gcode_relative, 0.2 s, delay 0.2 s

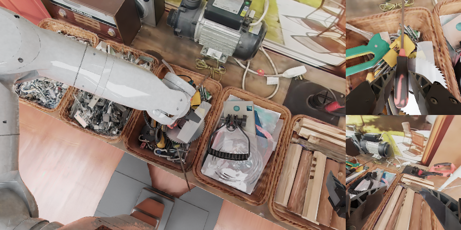R 359 -414 242, 76 29 -58, 36 -93 1, 79. L 406 28 70, 25 -5 -97, -20 -98 0, 29. Camera 185 -38 779, 26 12 -96, 41 -91 0

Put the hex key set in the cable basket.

T1 G91 G1 X10.2 Y30.6 Z-5.1 A-5.0 B0.9 C8.2 S78.8
T2 G91 G1 X-1.0 Y0.8 Z17.9 A0.0 B0.0 C0.0 S0.0
